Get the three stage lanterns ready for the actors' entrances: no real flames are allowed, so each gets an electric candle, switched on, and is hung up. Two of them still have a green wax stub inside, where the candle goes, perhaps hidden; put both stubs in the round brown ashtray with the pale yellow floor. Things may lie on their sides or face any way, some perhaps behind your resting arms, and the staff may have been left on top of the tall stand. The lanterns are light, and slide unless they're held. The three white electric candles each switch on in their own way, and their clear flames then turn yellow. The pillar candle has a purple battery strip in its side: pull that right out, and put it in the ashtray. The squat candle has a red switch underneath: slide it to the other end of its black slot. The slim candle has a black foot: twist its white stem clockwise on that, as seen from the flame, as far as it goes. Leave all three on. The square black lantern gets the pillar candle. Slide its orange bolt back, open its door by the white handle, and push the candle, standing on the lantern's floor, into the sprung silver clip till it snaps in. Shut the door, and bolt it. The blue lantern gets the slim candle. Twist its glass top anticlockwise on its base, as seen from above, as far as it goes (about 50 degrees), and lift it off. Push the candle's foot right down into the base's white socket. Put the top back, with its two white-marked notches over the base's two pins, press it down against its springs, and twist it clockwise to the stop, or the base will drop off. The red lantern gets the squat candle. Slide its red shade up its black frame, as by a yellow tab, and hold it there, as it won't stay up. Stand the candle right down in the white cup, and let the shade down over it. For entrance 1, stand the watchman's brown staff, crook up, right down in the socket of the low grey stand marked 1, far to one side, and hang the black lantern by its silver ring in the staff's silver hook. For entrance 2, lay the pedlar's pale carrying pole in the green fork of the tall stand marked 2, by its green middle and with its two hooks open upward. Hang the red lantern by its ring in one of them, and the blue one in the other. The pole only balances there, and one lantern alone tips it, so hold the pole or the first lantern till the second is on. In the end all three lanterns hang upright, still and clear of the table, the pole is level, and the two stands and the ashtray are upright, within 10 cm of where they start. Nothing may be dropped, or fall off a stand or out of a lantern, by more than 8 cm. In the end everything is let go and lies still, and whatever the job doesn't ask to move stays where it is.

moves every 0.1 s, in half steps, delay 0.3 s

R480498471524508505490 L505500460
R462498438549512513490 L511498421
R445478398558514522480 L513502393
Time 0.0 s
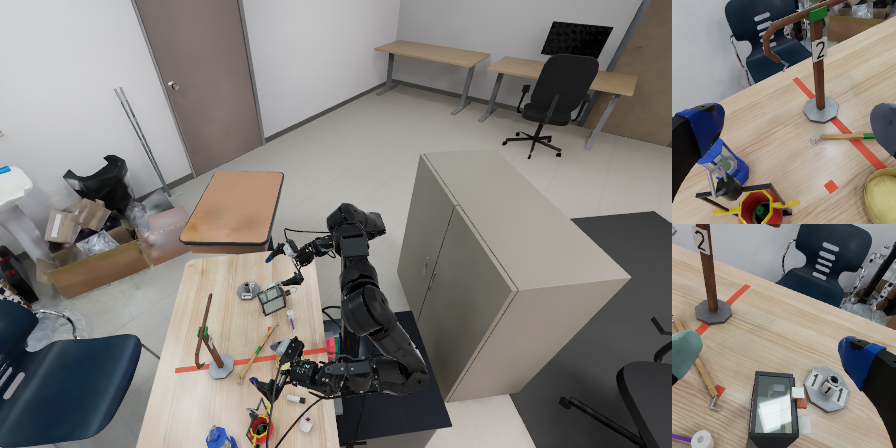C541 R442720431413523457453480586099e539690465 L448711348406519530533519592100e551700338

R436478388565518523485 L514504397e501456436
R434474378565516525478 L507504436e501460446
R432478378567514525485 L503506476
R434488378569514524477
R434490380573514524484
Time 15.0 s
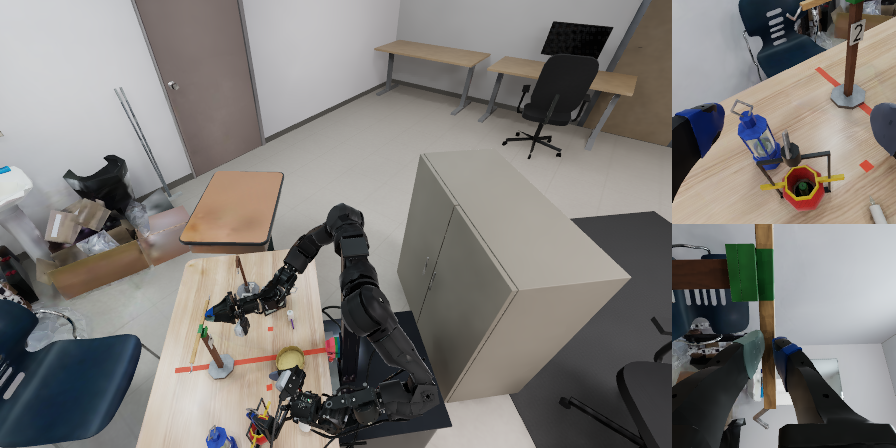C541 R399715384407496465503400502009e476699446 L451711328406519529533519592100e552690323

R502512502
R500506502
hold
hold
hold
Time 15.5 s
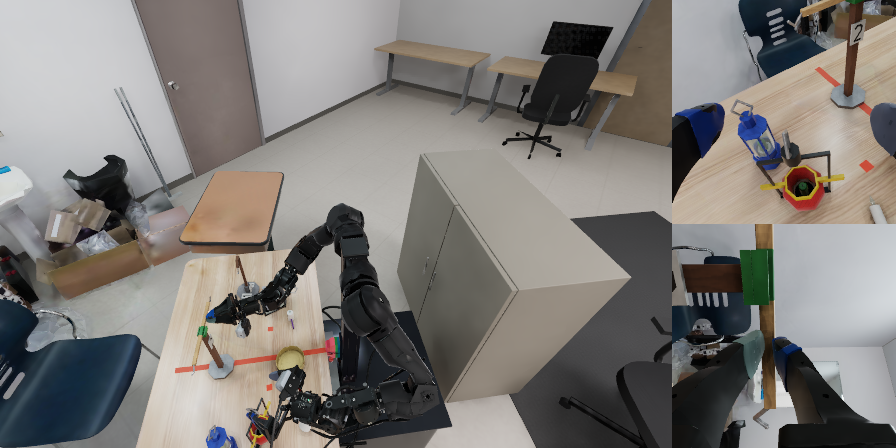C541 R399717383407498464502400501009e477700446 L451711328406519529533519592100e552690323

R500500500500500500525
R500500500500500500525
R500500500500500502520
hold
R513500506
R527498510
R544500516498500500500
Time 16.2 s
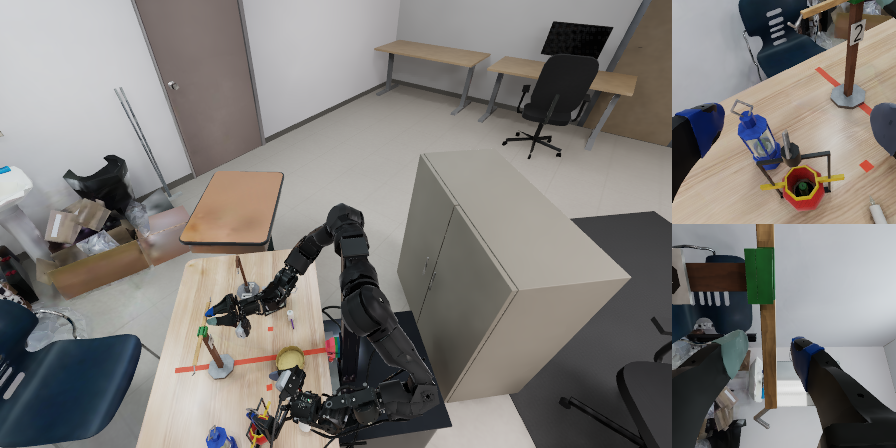C541 R399717384407498464502400500033e477700446 L451711328406519529533519592100e552690323

R554502521
R580528537476504485500
R598552554454508469500
R606568565445514460505
R604564569445516460500e605508541
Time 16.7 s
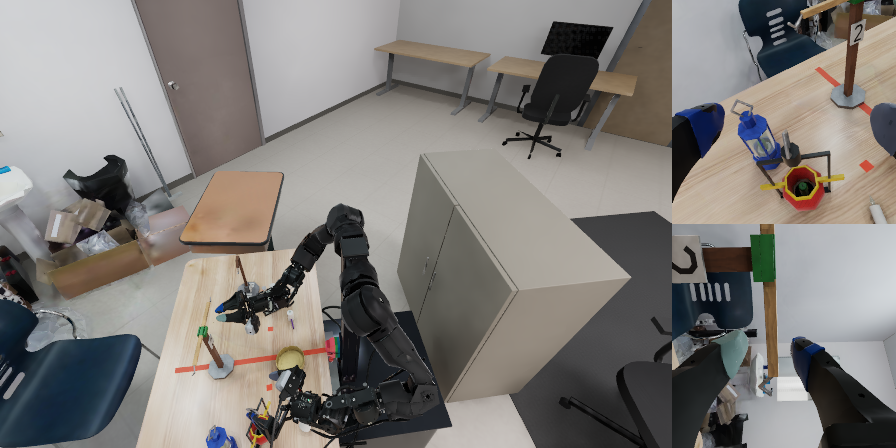C541 R406717387406498466502400501034e481701450 L451711328406519529533519592100e552690323

R602566566441516458505e610500537
R601570570440520453500
R599570570444520454500
R598570564444520454500
R594576567444522452500
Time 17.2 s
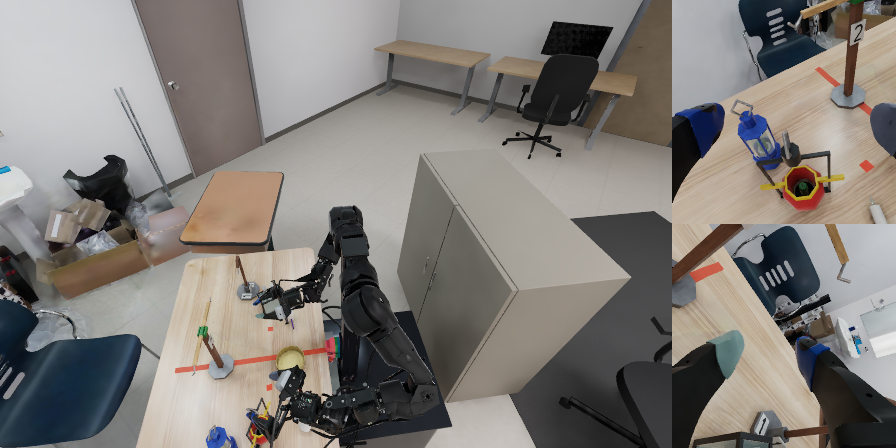C541 R433735404405518475471420553040e505703462 L451711328406519529533519592100e552690323

R590578565444520452500
R585580560448518455506e568470503
R581586559450518453506e559478496
R539564538472516470500
R496536514493506491500
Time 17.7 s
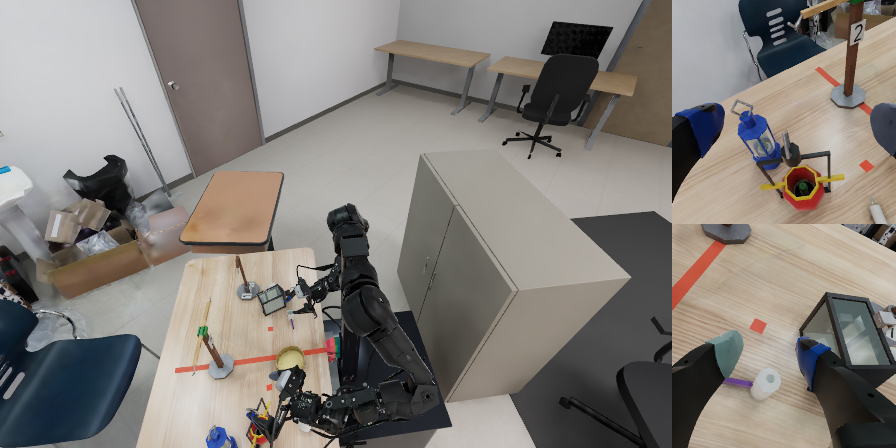C541 R457754418414544473460476588041e523696468 L451711328406519529533519592100e552690323

R483510494
R486500498
R496500501
R496498499
R496498501
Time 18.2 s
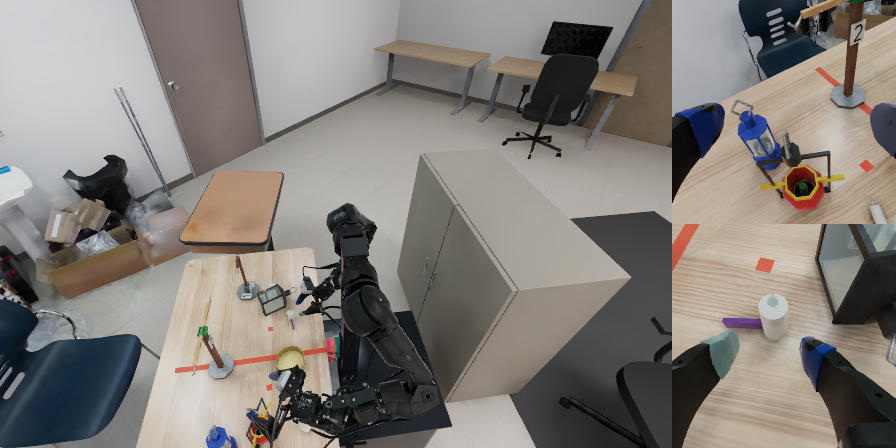C541 R464766424421554470465500594046e528695467 L451711328406519529533519592100e552690323

R496500499
R496500499
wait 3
R479510493
R459520488
R454522486
R463524487
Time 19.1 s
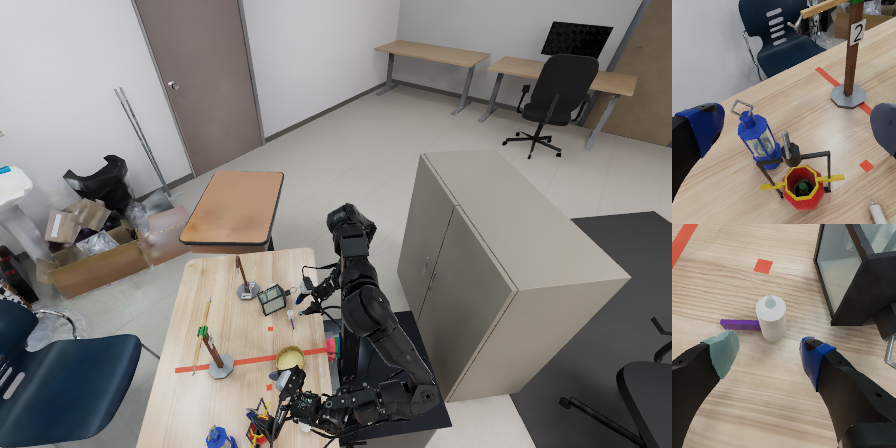C541 R463766424421553471465500594046e528696466 L451711328406519529533519592100e552690323

R481516491502498498465
R494508497502498498465
R502504498500500498478
R504502501500500498488
R504504501500500498488
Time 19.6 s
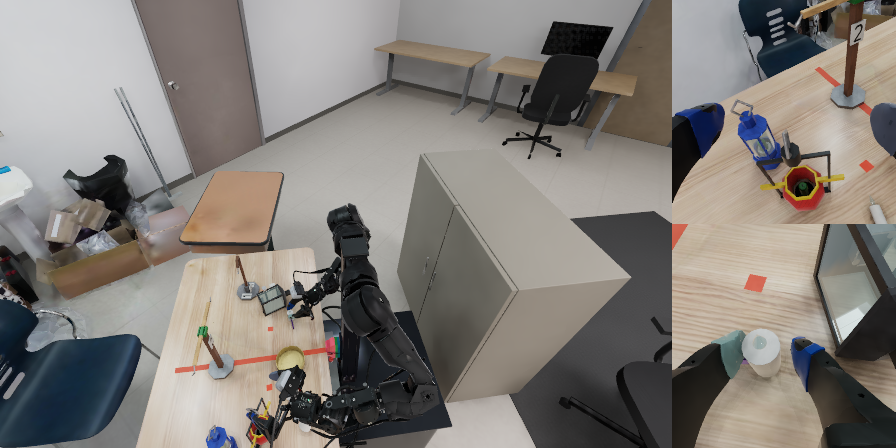C541 R454770421420553471466500594034e523701462 L451711328406519529533519592100e552690323

R504502501502498498488
R504502501
R504504499
R504502499
R504502499
hold
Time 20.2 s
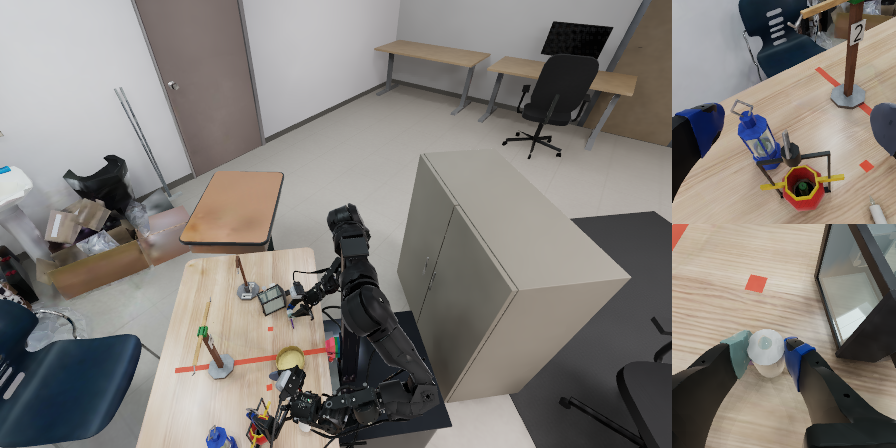C541 R454770421420553471465500594024e523701462 L451711328406519529533519592100e552690323

hold
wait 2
R500482500 L509522536501508496490
R500462498 L517546569501518492490
R497434461497480504490 L523564600506526489481
R490416424497460506490 L526570608508526489485
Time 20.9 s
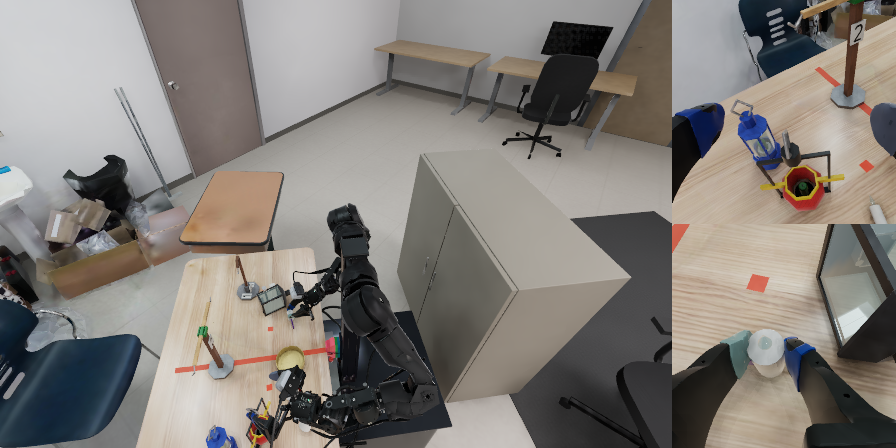C541 R454770421421554471465500594024e523701463 L451712328407519530534520592098e552690323

R486410407495454505490 L525572610508526489479
R482410409495454507490 L525572610506526487485e479524507
R485442446495472507490 L523570610506528489479e472530510
R487470480495492507490 L523570610506528489485
R494492497 L523572612506526489479
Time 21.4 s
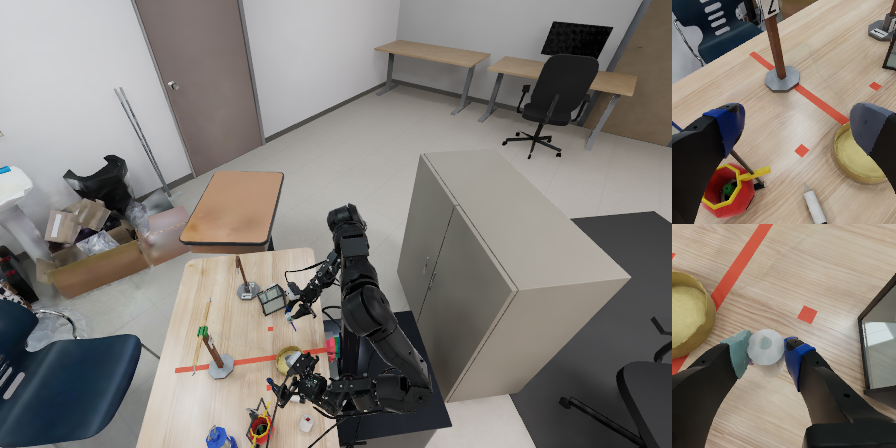C541 R456758410431557455446500584024e520697469 L457727351417527549553514583072e551693325

R494492499 L525572614506528489485
R492492499 L522564604506526489482
R492494501 L518558593505524491488
R494494501 L507532553503514494494
R494494499 L502510518
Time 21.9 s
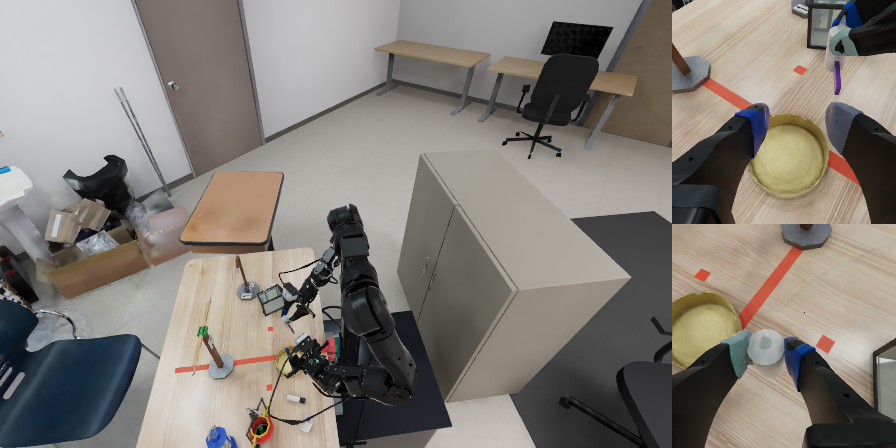C541 R454752403436555446436501577024e516696470 L464747381436533569574504567036e543703331

R496496499
R498498502
hold
hold
hold
hold
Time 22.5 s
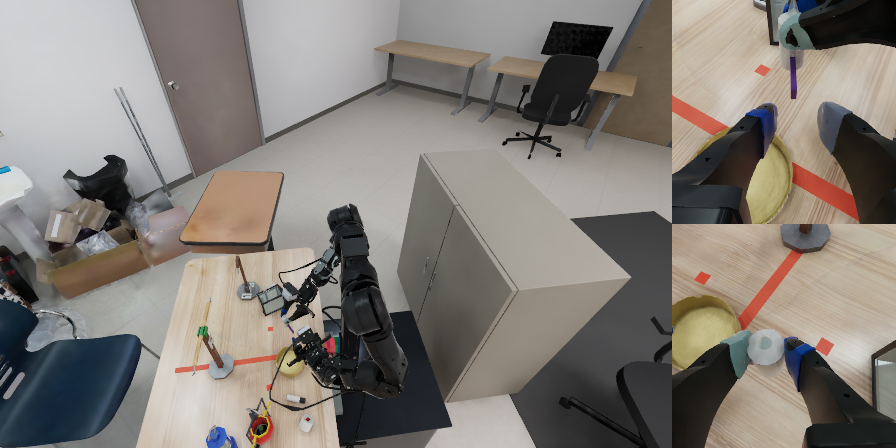C541 R454751403436554446436500577024e516696470 L466753391444534575580499560028e538707336

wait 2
L487512518502498498500
L473526535505494497500
L470524544504496499500
L472520543
L483510522502500500473
L495502509502500500473
L501502504500500500486
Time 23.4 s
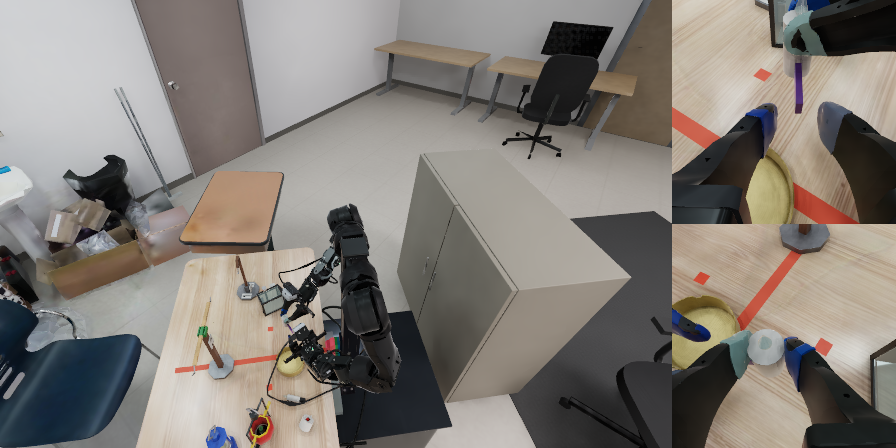C541 R454751403436554446436500577024e516696470 L461757396443534575579498562028e534710340

hold
hold
hold
R497500504502502500490 L502504498
R493500507504504503490 L503506496
R489500509504504503490 L505508497496500497497
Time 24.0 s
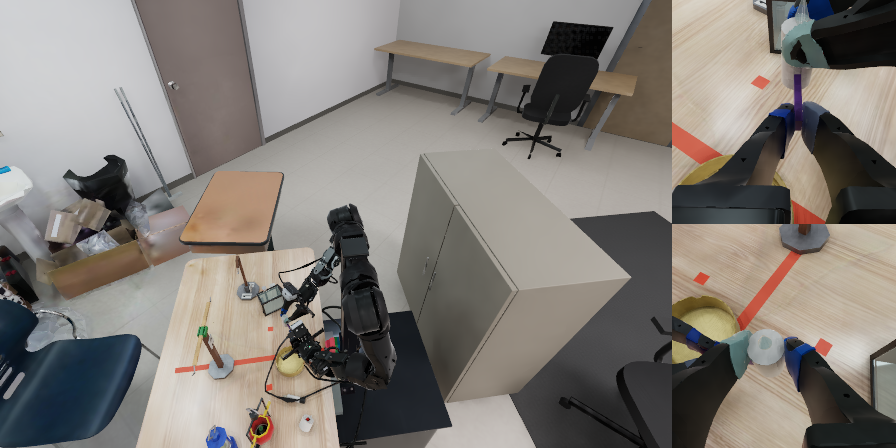C541 R454751403436554446436500577024e516696470 L460757399443533575579497562004e532711342

R486498512503506505490 L505510495494500497497
R484498516503508505490 L507512493494500497497
R484498514503506505490 L507514491494502497497
R484496514503506505490 L512516487493502495497
R484496514503506505490 L516518484493502495497
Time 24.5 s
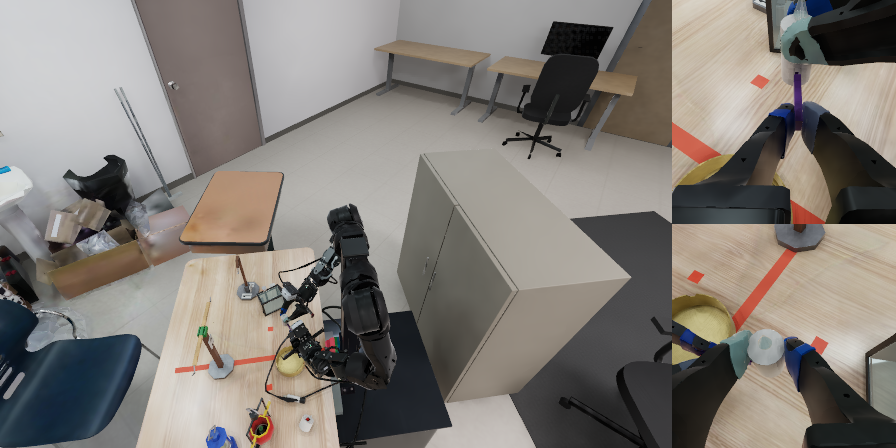C541 R453751404434554448437499578024e516696470 L460757399442533575579497562004e532711342

R486496510503506505490 L519518480495500495497
R491498507 L517510482
R496498501 L509502491
L505500497
hold
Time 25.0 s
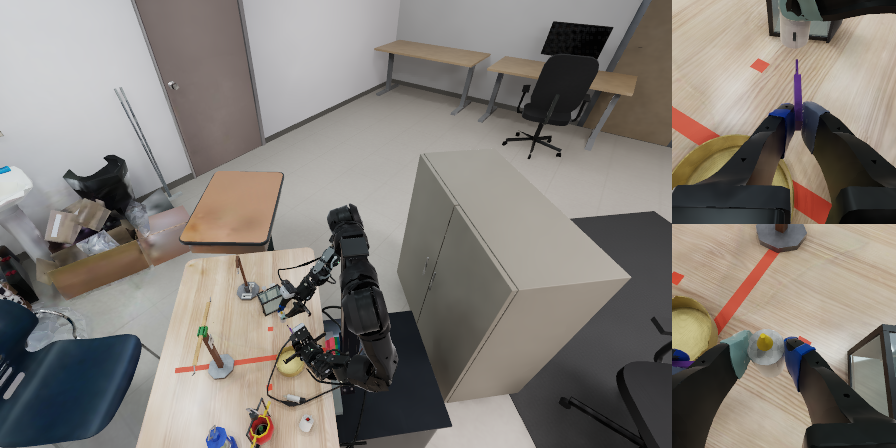C541 R450751407431554452440495580024e516696470 L462760396444537574579498561004e533711341

hold
hold
R517494506500504500490 L497496477486492484497
R534488515500508500490 L496494455472484466497
R550486559500514498490 L487484444465480461497
R552482604501520496490 L484486441459480460497
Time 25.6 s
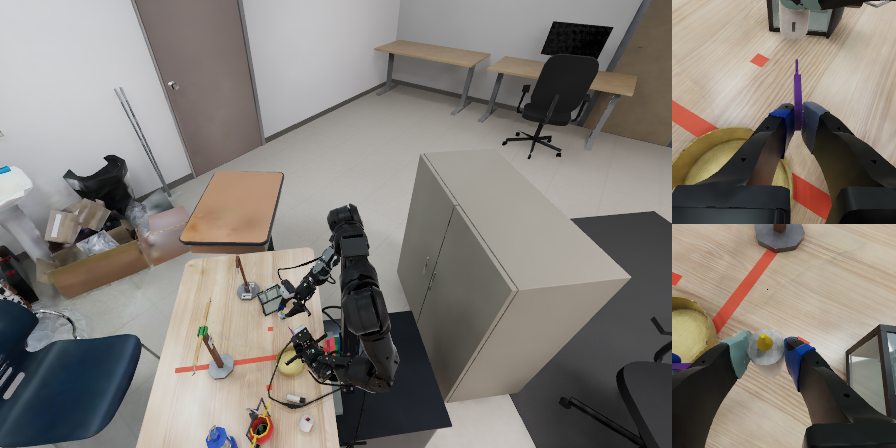C541 R450751407430554453441494581024e517695471 L463761394444541572578497563004e534710341

R530492635503518496490 L479492445456480464497
R509498639501514496490 L477498446456482466497e457518520
R488510644502514498490 L478518469474488482497e460512509
R480520645502514498490 L485538494492498497497
R467538639500514498490 L503548505
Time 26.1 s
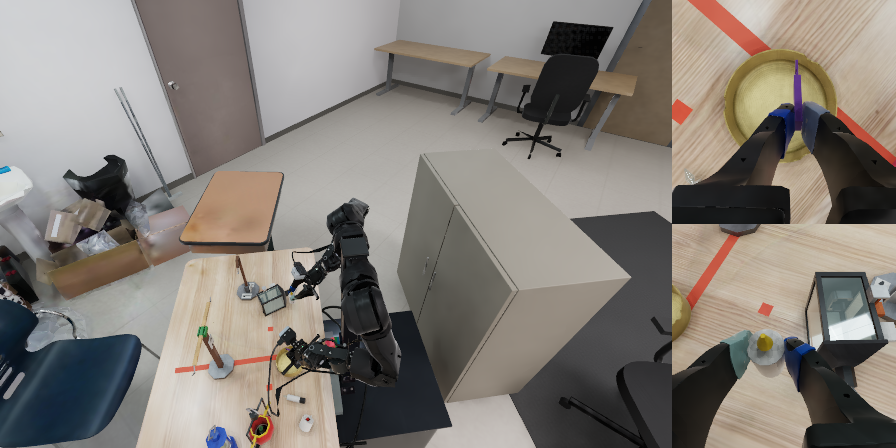C541 R458747425425554462452496588024e522682479 L462763380456579543566496575004e536710343

R457550635500516500490e500538486 L504534503
R447572606497518504490e497584461 L497514506
R441592577495520505490 L499510504
R463578535496512501490 L497504504500500502517
R486554512498506500490 L497500504500500502517
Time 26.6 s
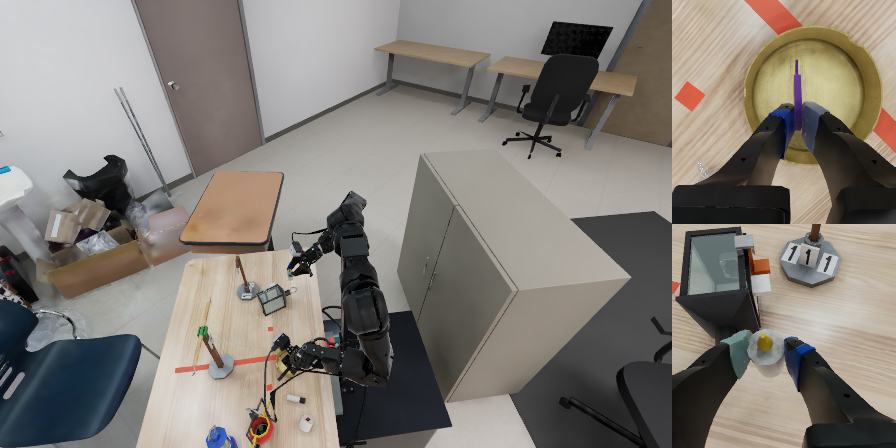C541 R451753458422554469463499593024e519677482 L459770375461586531561500579004e531712344

R498530502 L499498506500500500512
R502522502 L499498506
R502512498500500498523 L499498506
R502504498500500498523 L499498504
R503502496500500500517
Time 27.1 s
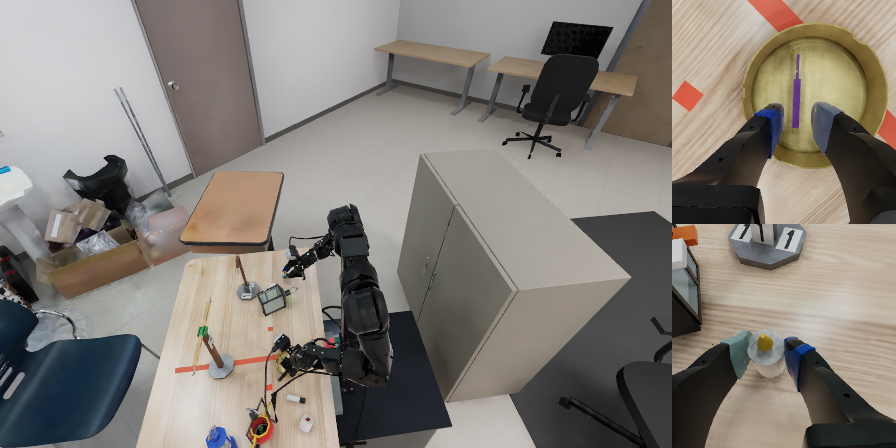C541 R443768468417551476471500596024e514694472 L459771375460586531561500579019e531712344

R504502499
R504504499
R504504499
R504502499
R502502498
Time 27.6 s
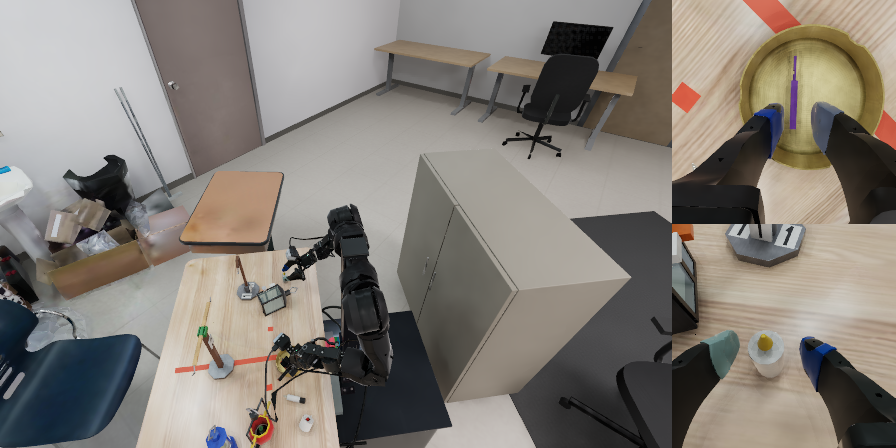C541 R443768468417551476472499596046e514695472 L459771375460586531561500579019e530712345

hold
R531482508500498498500 L500480500
R560464516 L500458500
R567450485509486475500 L498450502
R553444441518474454500 L500456500
R531448391521466446500 L502476498
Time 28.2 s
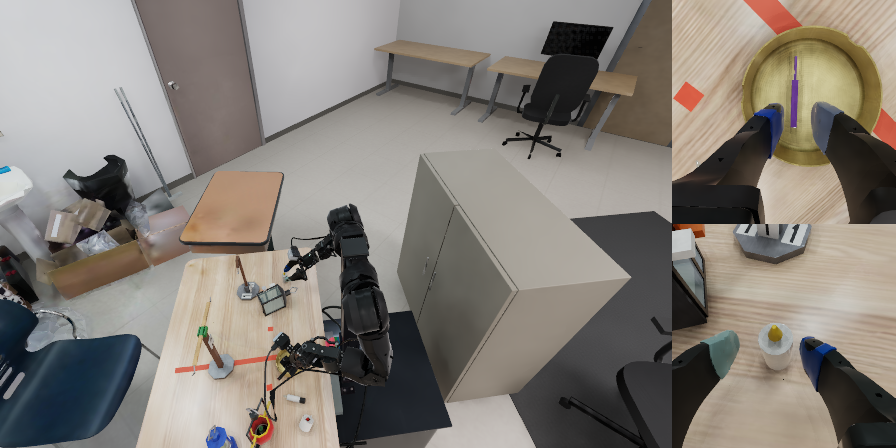C541 R447767468418552475471500596046e515692474 L459769375461587530561500579019e530712345

R525462364522466442500 L500490498
R505490390514474459500 L505500497
R479510433506484483500 L505502497
R480518481505496493500 L504502499
R489504492
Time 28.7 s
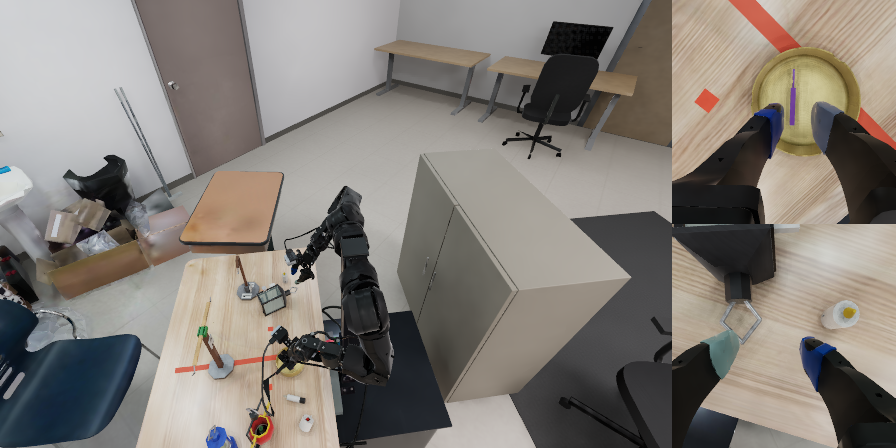C541 R457759453450583474453499588046e514673484 L458761376460586531561501579019e531712345

R495500503
hold
hold
hold
hold
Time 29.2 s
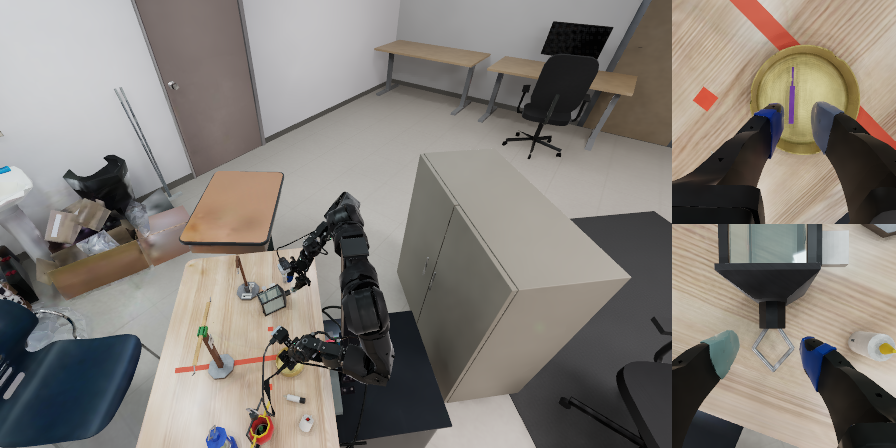C541 R455760447455586474450500587046e512679482 L459762376460586531561500579019e532712345

hold
R491518495
R479536489
R476544485
R476540487
R485524494500500500464
R494508497500500500464
R498500500502500500476
R500500500502500500488
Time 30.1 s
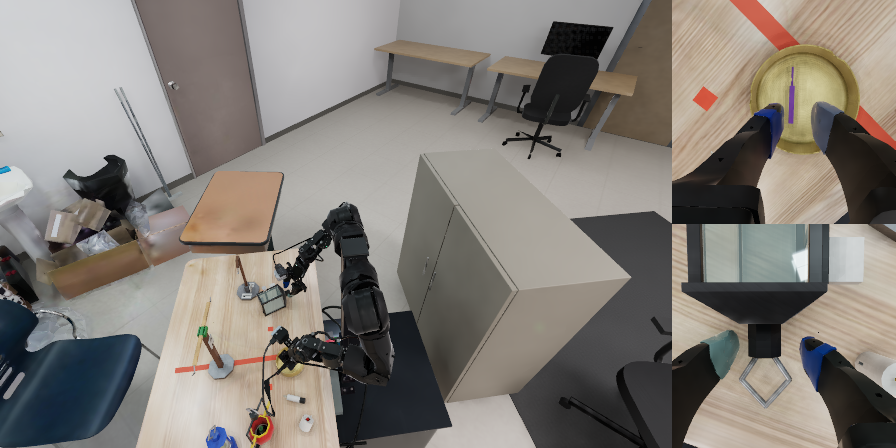C541 R451768445456586474450500586040e511687478 L459762376460586531561500579019e532712345

R500500500500500500488
R500500500500500500488
hold
R500482498500502500490
R500464500
R501468494500530502490
R494476485497558506490
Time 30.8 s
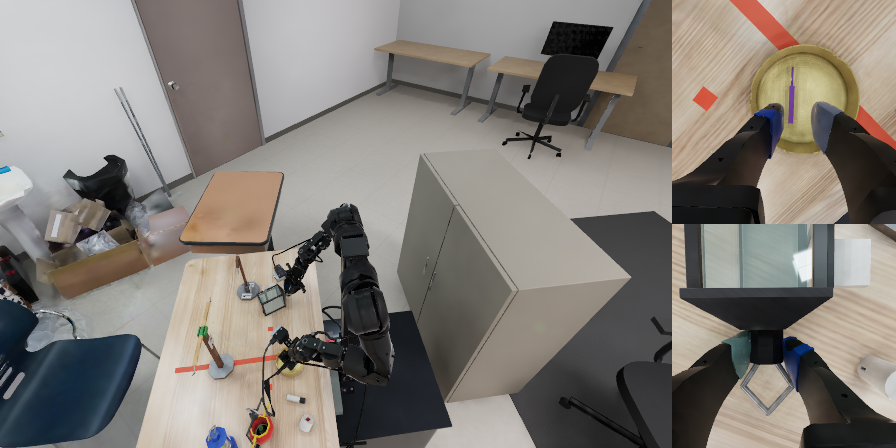C541 R450769445456586475449500586022e511689477 L459762376460586531561500579019e532712345

R500486472493570505490
R504490470493570505490
R499490476495570505490
R495492477497568506490e545570409
R492506483497542506490e540558417
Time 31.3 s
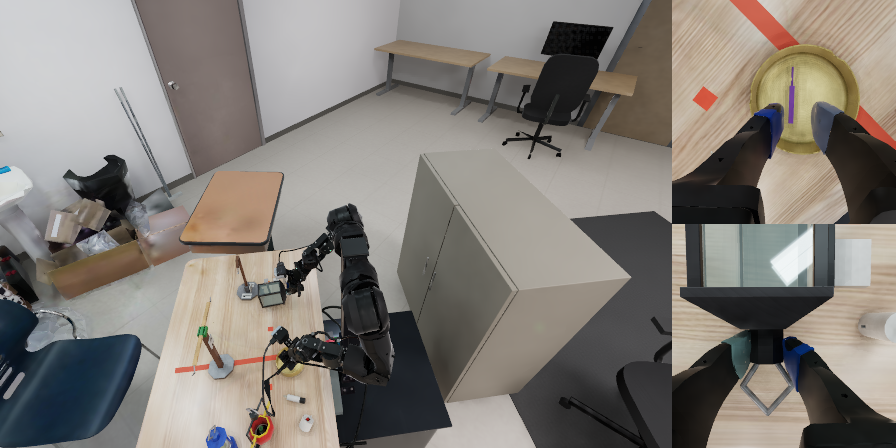C541 R452765445452587493481498598022e515690476 L459762376460586531561500579019e532712345

R491520491493518505490
R495522509
R495514509e512514469
R494506503502502502523e517514466
R498502502500504502523
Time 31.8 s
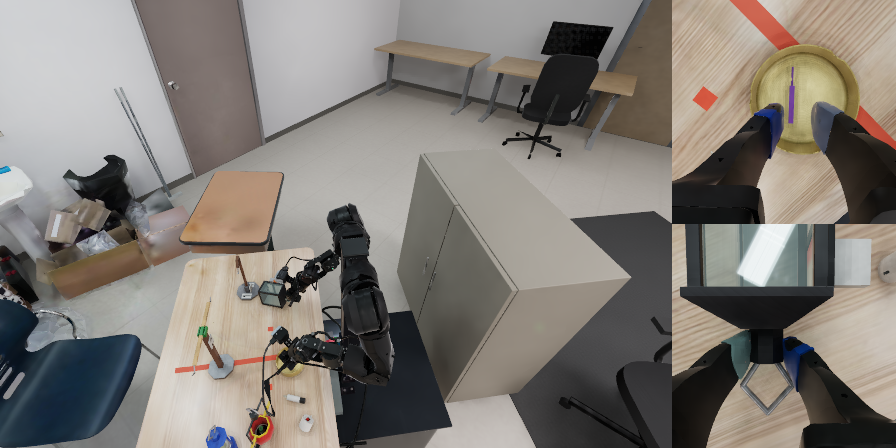C541 R453768440452587512524500597022e523703459 L459762376460586531561500579019e532712345

R502500502500502502516
R504502503
hold
hold
hold
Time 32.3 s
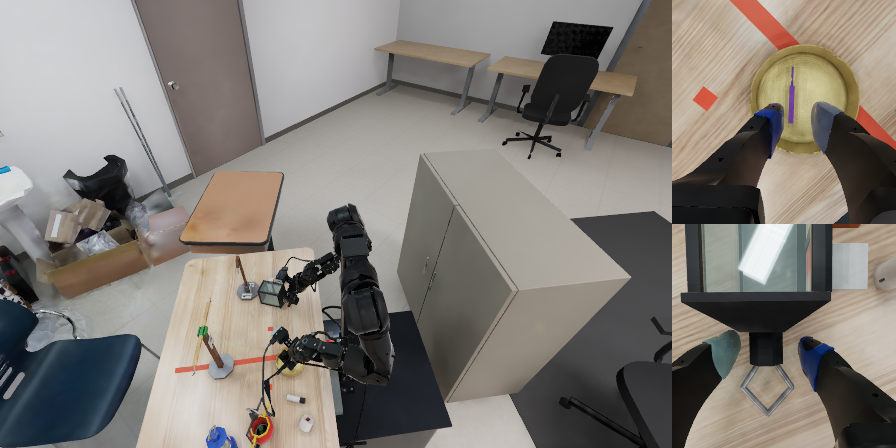C541 R451769440451586513525500597043e525705455 L459762376460586531561500579019e532712345

hold
hold
hold
R512480498
R525458493
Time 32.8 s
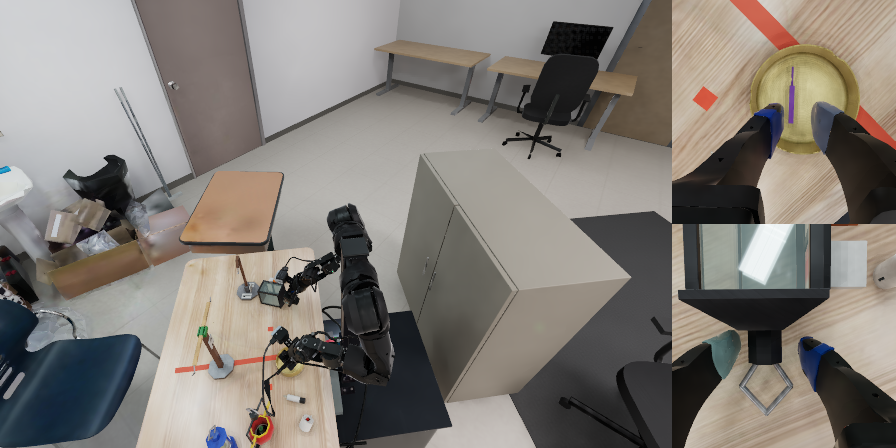C541 R452769440450586513525500597043e525705455 L459762376460586531561500579019e532712345

R526444489508478503500
R523442491515458506500e537468523
R521454491523438507500e534462529
R519464495525432509500
R512472502529428512500
R510476501531428512500
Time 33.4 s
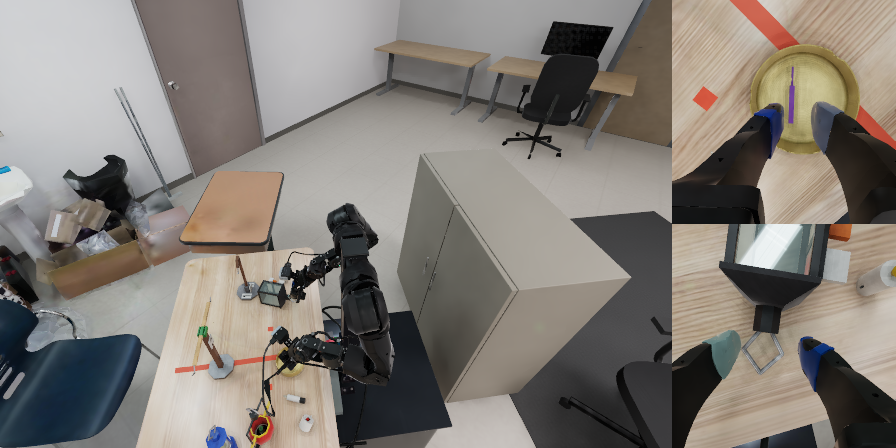C541 R456760440447584511511493599043e530700460 L459762376460586531561500579019e532712345

R512482502531428512500
R510486501530426514500
R509494505530428516500
R509500509530428516500
R510506514532430514500
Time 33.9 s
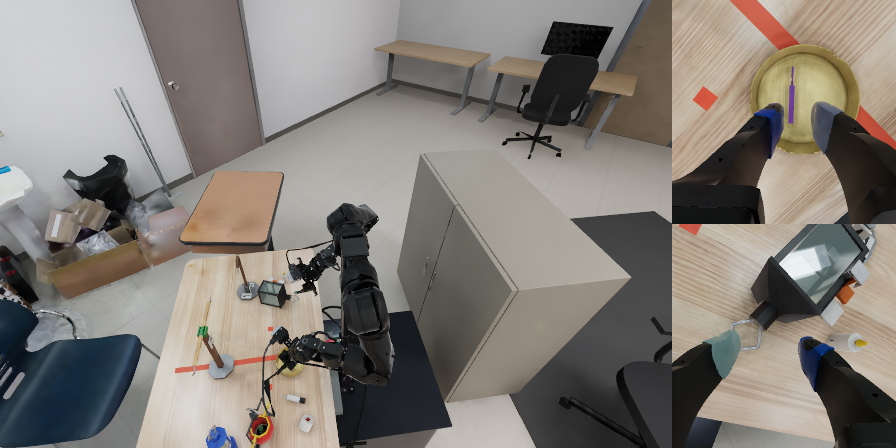C541 R459752440435576493450464579043e530686474 L459762376460586531561500579019e532712345

R506508515532430516500
R504512515532432518500
R504514519532432520500
R498514518529432522500
R489512519531432524500
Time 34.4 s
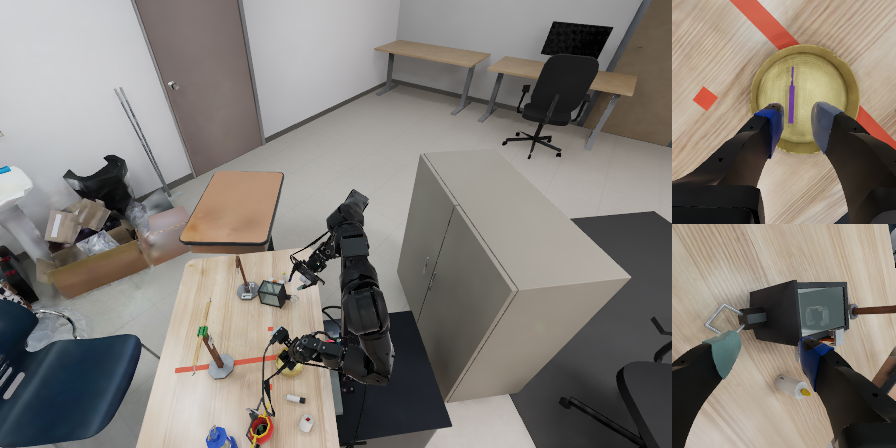C541 R459752442434569470425438523043e521675483 L459762376460586531561500579019e532712345

R490514517529432526500
R488514516526434528500
R485518518528434528500
R484518516528434528500
R480522501519454521500
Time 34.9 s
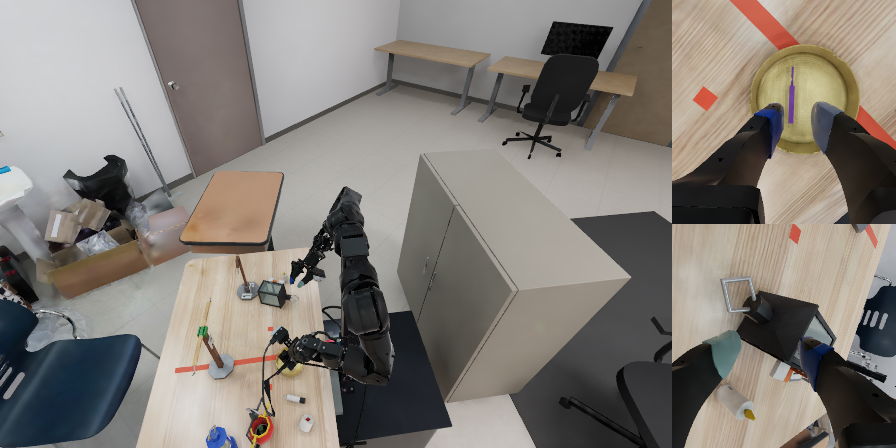C541 R460755445446567449445426461043e514673484 L459762376460586531561500579019e532712345

R475526489510474514500
R482514483501488508500
R489502492
R496498499
hold
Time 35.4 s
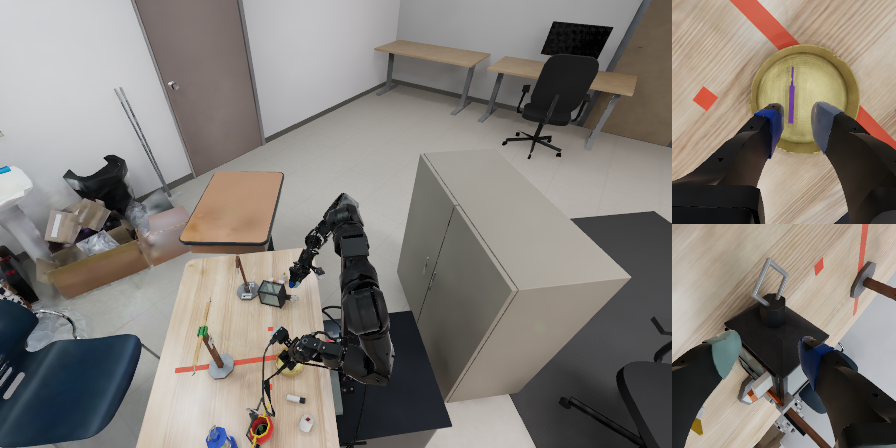C541 R456761445458569441480429432043e511680482 L459762376460586531561500579019e532712345

hold
hold
hold
hold
hold
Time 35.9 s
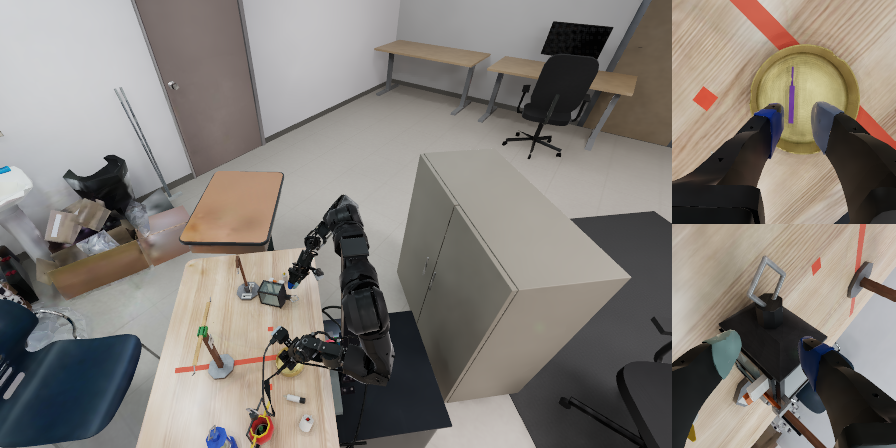C541 R456761445458568440481429432043e511681481 L459762376460586531561500579019e532712345

R494518483501498496500
R490536466499496494500
R483538461
R480536467
R486520484500502500466
R495506493500502500466
R500502502500500498479
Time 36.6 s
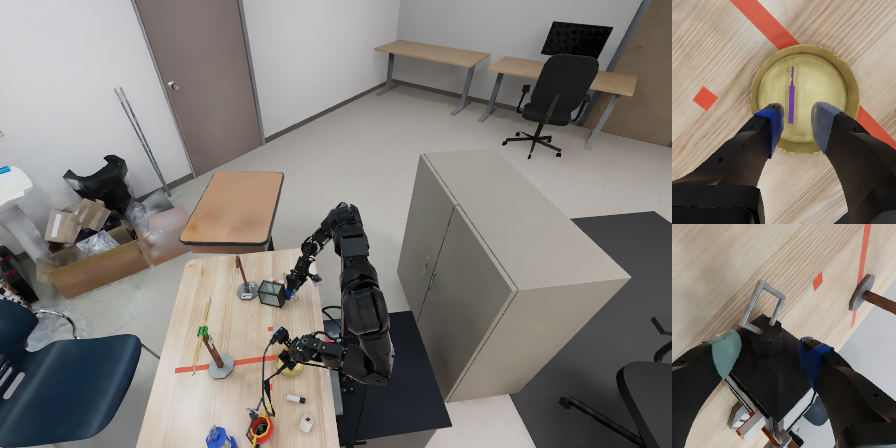C541 R454766440461568438482429432043e509687478 L459762376460586531561500579019e532712345

R500500502500500498488e491494505
R500500502500500500488e491494505
R502500500500500500488
hold
hold
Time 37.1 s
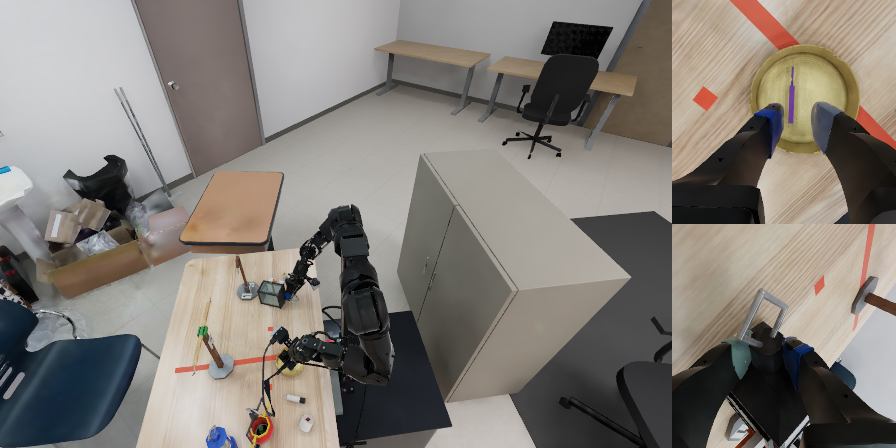C541 R453769438461569438481429432022e508690476 L459762376460586531561500579019e532712345

R498474498498502498490
R498448498
R487422474483518479490
R475406450465536461490
R470408437456538454490
R472418440456536452490
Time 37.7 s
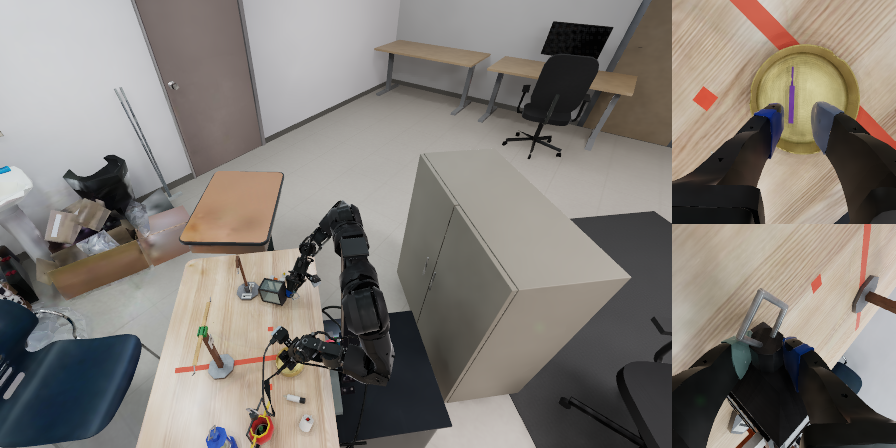C541 R454764438463571439473430434022e508686479 L459762376460586531561500579019e532712345

R473434444454536449490
R469440445452536451490
R473458450450534449490
R473468458448532449490
R472486468446532448490
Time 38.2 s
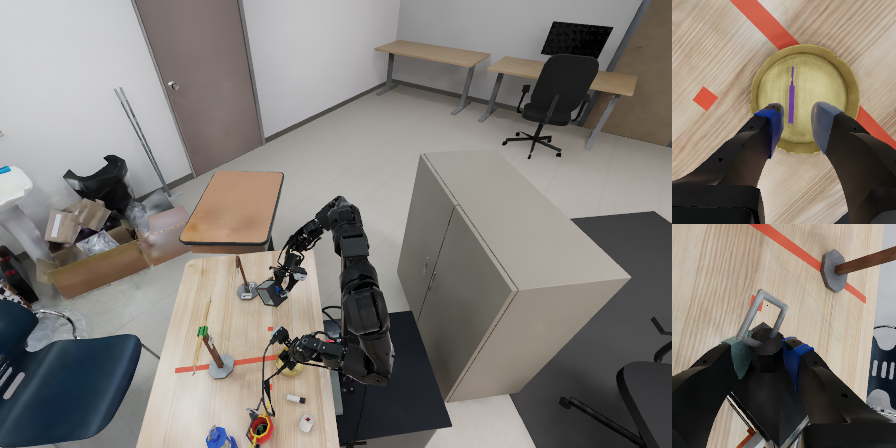C541 R449747427470563429428436473022e506682481 L459762376460586531561500579019e532712345

R472494472445530448490
R472506480450526453490e466532469
R474512486453522459490e460524470
R485512494475510478490
R490502497491504493490
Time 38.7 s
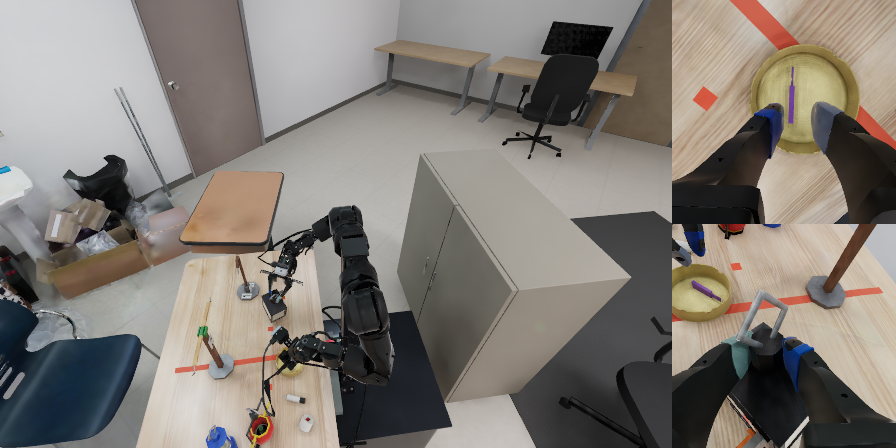C541 R444742416472537412404482523022e503693473 L459762376460586531561500579019e532712345

R493488495
R493488495
R494490497
R494490497
R496492497
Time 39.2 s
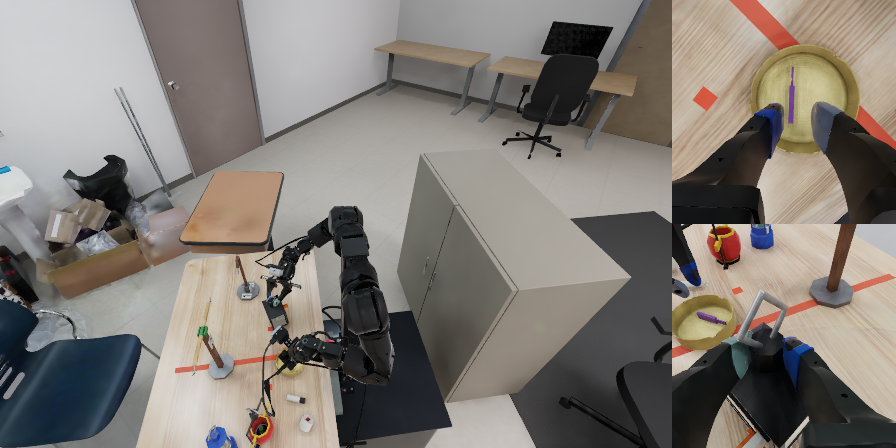C541 R442745415471529409405500531022e499696470 L459762376460586531561500579019e532712345

R498494498
hold
hold
hold
hold
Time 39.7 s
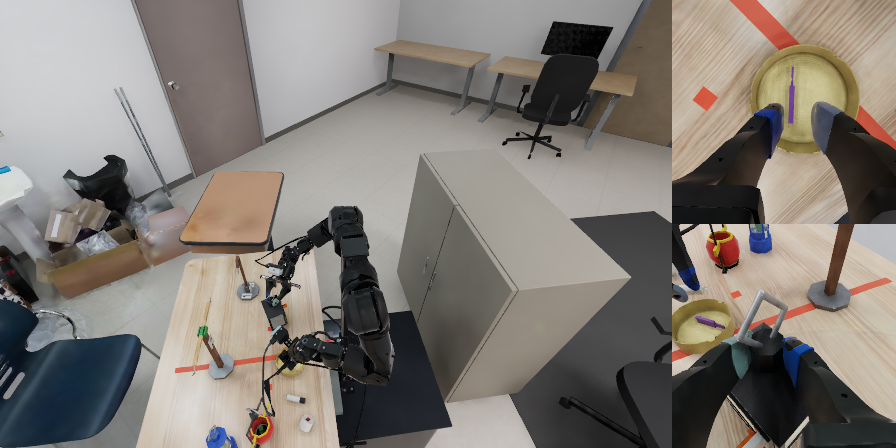C541 R441744415470528409405500531022e499696470 L459762376460586531561500579019e532712345

R506510501498500502490
R510522503495502503490
R509528505 L487478539513514510508
R507526505e484498498 L471456577525528522508
R502512502500500500523e481492504 L457438605534538531513
R501508504502498500523 L454432615536540531510
R508506531504500501516 L455434621536542531514
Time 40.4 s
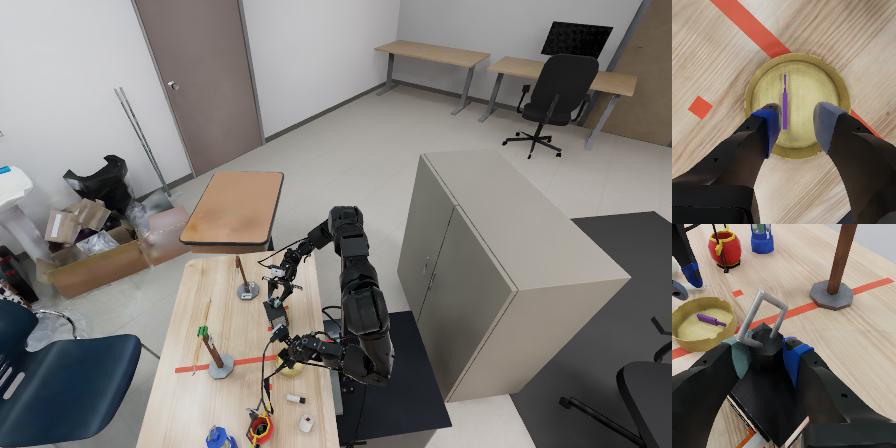C541 R443747415469524408405500532022e498697469 L458759380459583538566498575024e530712345

R519506553506500499500 L456436619536542531510e416502493
R529498587517518492500 L469470581520526517506e427498488
R540496608526534485500e555414574 L478504541503510506500
R551486616531542482500e552378578 L490514515
R556486609533546478500 L497504510
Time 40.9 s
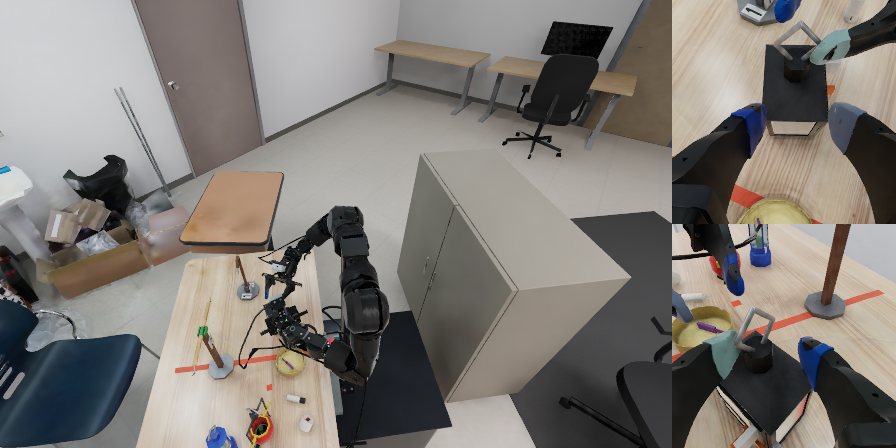C541 R443744420466521408406499534043e497692472 L448743409460553575588499547043e518713346

R548500559523524483500 L495496503e484496484
R530510514511500491500 L495496503e486496484
R512510500
R509512505 L496498499
R509512505505500497500
